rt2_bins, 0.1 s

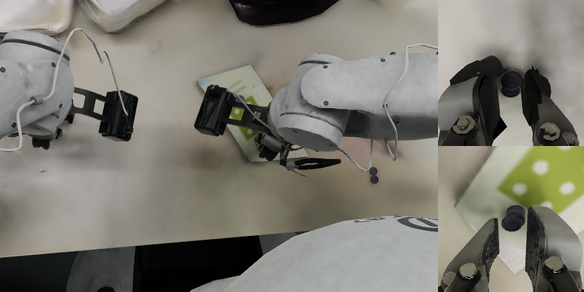R 270 -49 32, 0 0 -100, 94 -34 0, 18. L 290 286 13, 0 -1 -100, -98 17 0, 12. Camera 139 196 842, 14 -20 -97, -3 -98 20

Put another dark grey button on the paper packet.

0 128 128 131 128 128 128 216 128 128 131 128 128 128 239
